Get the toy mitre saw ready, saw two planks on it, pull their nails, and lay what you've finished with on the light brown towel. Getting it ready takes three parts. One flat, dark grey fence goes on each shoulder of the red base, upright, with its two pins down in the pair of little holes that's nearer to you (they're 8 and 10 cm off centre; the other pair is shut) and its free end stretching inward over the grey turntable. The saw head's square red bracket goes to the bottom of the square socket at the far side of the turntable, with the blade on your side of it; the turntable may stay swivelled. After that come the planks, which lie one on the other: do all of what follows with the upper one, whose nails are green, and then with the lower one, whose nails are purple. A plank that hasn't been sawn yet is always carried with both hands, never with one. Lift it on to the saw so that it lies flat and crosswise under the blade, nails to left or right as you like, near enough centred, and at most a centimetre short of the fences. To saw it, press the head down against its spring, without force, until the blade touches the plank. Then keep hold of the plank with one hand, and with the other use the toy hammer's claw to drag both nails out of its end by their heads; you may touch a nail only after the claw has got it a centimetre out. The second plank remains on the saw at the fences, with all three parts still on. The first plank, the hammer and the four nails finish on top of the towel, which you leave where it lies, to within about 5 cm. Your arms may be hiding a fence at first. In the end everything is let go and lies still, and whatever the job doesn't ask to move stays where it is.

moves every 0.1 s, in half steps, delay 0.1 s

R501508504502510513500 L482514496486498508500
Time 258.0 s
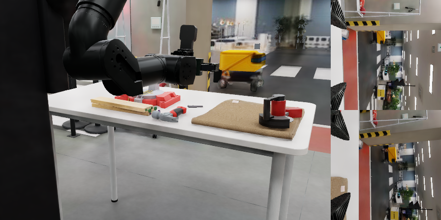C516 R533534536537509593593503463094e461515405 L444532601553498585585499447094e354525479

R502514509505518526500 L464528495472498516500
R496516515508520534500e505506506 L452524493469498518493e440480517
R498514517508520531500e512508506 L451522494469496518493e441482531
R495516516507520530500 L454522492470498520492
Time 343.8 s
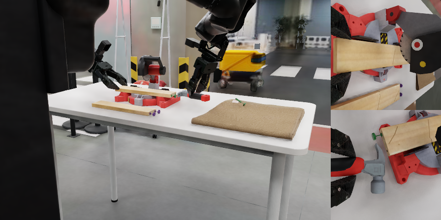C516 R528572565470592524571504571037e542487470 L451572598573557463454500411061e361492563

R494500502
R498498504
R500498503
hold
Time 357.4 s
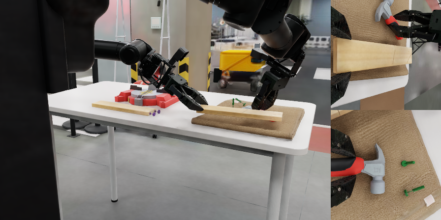C516 R586579525477592532581500559036e548486445 L537573514576557469462501407061e406511543

L501512494
L499516496
L499520496
L499518496
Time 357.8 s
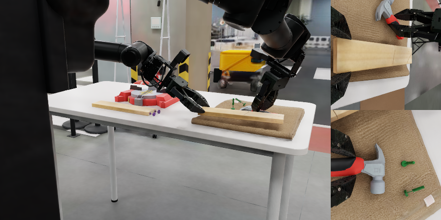C516 R586579525477592532581500559036e548486445 L538575513576557469462501407061e408511542

L499518496
L499514496
L498508494
L499502496
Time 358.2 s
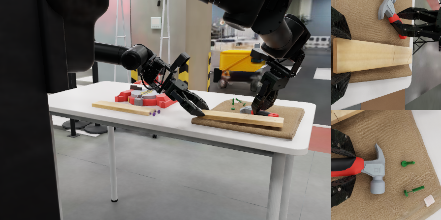C516 R586579525477592532581500559036e548486445 L538577513576557469462500407061e408512541

L499502496
L499502496
L499502496
L499502496
L499502496
L499500496
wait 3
R500500500498500501525 L500500497500498500519
R500500500498500501525 L502500499500498500519
R500500500500500500522 L500500500498500501517
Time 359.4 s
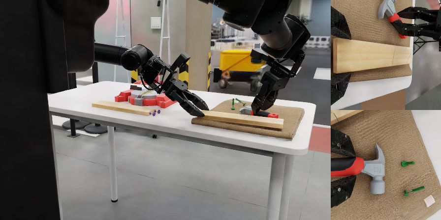C516 R586580525476592531580501559043e548486446 L538578513576557469462500407066e408512541

R506494501502500499511 L501500502498500501509
R507494502 L501500504
R508494501 L501500504
R507494502
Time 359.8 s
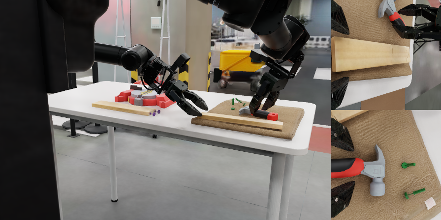C516 R585580524476592531580501560060e548486446 L538578512576557469462500407079e408512541

R505494504
R505464504 L486476511
R505434504 L472452519
R496430505 L457454532503500500500
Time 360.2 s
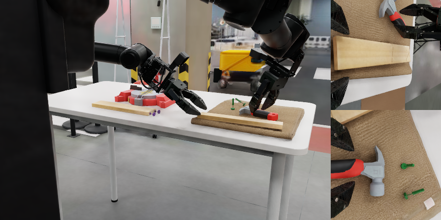C516 R585577524476592530580501560060e548485444 L536576513575558468462499407079e406512542

R486442508502498499500 L445470533504502502500
R482460506 L450486530
R463478508503494500507 L452490529502502503500
R443490510504492502507 L443494530504502505500
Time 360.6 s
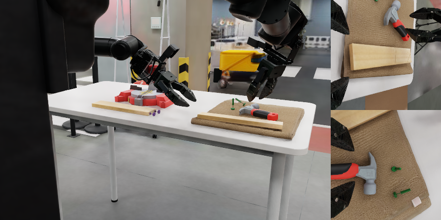C516 R581568525475592531579501561060e550480440 L526571518574559469461500408079e396510549

R430496510504492502506 L436498538504502505500
R459496505 L460498523
R458496507503494500506 L460498523502500503500
R446496511504494502506 L448496524501502504500
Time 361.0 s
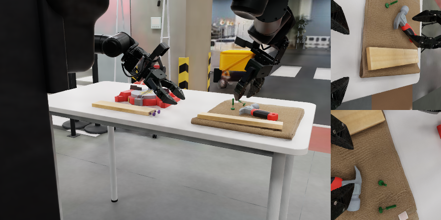C516 R569569527472591531576501565067e550479436 L516571524572562469461500408079e387507554

R430496513502492503505 L435500536502502506500
R458496507 L459500525
R459494508503494500500 L460498523502502503500
R447498509504494502500 L446498525504502505500
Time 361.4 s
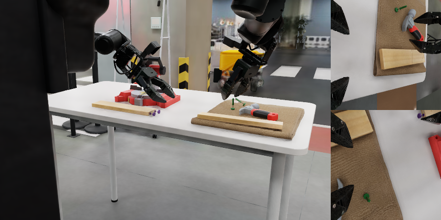C516 R558569529469590531573502568071e549479434 L506571529570564469459500409079e379504557

R428498511504492502500 L434500539505502506500
R455498506 L458500521
R455496506501494502507e494512495 L460498523502500503505e463492500
R446498508502494503507e493516498 L446498525502502503505e453490500
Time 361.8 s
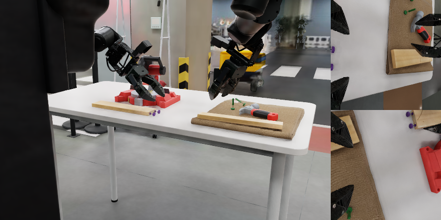C516 R546569530467589531570501572072e549480433 L496571535567567469458500409080e371501559

R425498513504490505506 L435500536502500506500
R456496511504494502500 L458498524
R454496512503494500500 L461496524502502503500
R443498510503494500500 L449496528
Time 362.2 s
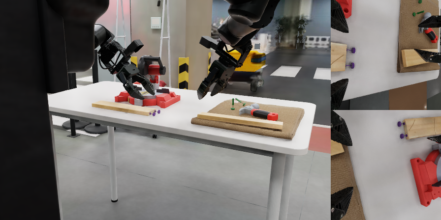C516 R535569532463588530566502575078e548482433 L485571539565570469457500410084e363498559

R425498513505492504500 L437500539504502505500
R454498509502494503500 L457502522
R453500507501494502506 L460498523504500505500
R444498512503494500506 L448498527504502505500
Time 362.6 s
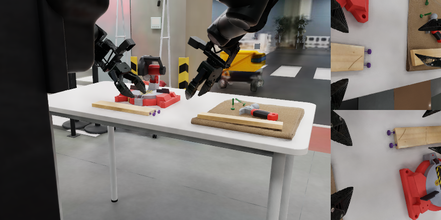C516 R523570534460587530563502578078e547485434 L475571545562572469456500410084e355494560

R425498516504492502505 L434500539504502505500
R453498510504494502500 L458500524
R453498510504494502500 L458500524502500503500
R446498511503494500500 L448498527504502505500
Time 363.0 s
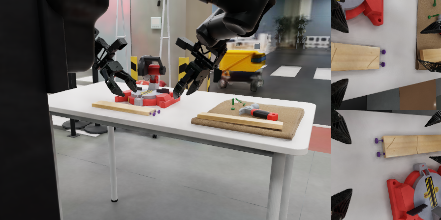C516 R511570535457585530559501581083e546488436 L465571550560574470455500411084e348489559

R425498513502492503500 L434502539505502506500
R454496512504494502500e487524510 L460498523e472490489
R457496512504494502500e487524510 L458500524502500503500e473490488
R444498512502494503500 L448500527502500503500
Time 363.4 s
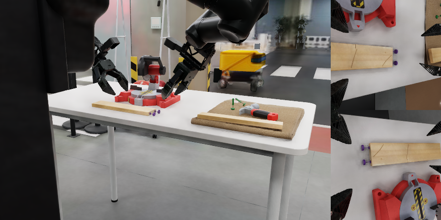C516 R500571537454584529555501584083e544493439 L455571555557576470454500411084e342485557

R425498513502492503500 L434502539504500505500
R454498512503494500500 L456500525
R463500510503496500500 L455502526502500506500
R464506512503496500500 L444500529502502506500
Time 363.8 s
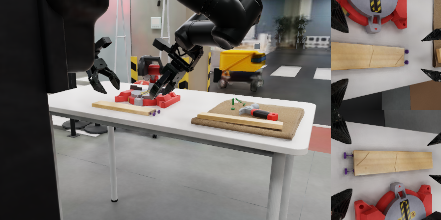C516 R488571539452583528551501586083e541497443 L445571560555578471453500412084e336482555

R453506510504494502500 L437500539505502506500
R472504509 L458502527
R492512506 L467504520
R501520504 L466508518502500503500
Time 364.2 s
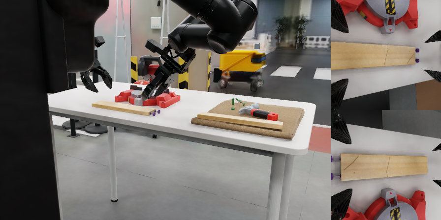C516 R481573540450582527548500587083e539500445 L436571565552580471452500412084e332478553

R504522502 L461512522
R502518503 L471508514
R505510504 L480508510500500503500
R504504502 L489512506
